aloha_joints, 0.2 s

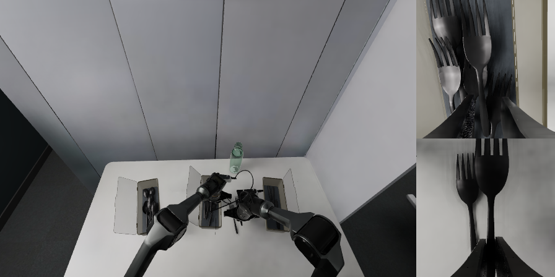R joints 34 105 -57 -9 39 41, 297 -135 67, 18 0 -98, -1 -100 0, 7. L joints -42 140 -116 6 65 -38, 394 -14 44, 15 3 -99, -10 -99 -5, 21. Camera -62 36 976, 68 -4 -73, -5 -100 1
[-0.736, 2.443, -2.026, 0.110, 1.139, -0.663, 0.23, 0.595, 1.835, -0.994, -0.161, 0.677, 0.720, 0.07]

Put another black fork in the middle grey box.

[-0.736, 2.444, -2.027, 0.110, 1.139, -0.663, 0.23, 0.596, 1.831, -1.000, -0.158, 0.687, 0.713, 0.00]
